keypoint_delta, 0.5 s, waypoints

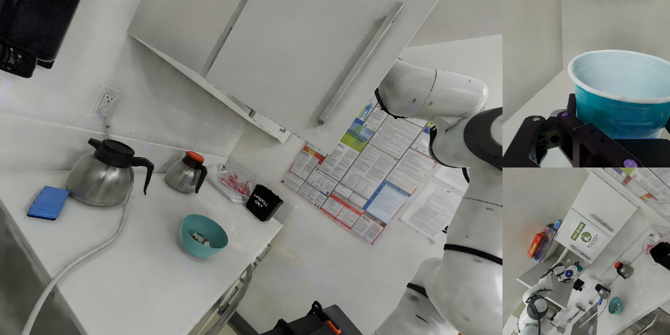R -179 -143 716, -98 13 12, 12 -2 99, 79. Camera 431, 10 15 98, 85 -53 0

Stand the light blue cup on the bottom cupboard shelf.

R494499505499500510503501501
